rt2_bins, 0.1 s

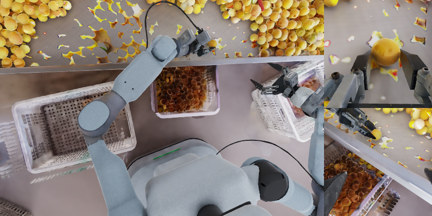R 304 -447 531, 75 30 -59, 39 -92 3, 101. L 488 -347 415, -5 -87 -49, -98 -5 21, 36. Camera 348 91 1318, -6 -13 -99, -34 -93 15

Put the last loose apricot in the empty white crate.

0 128 128 128 128 128 128 0 128 132 134 128 128 128 175
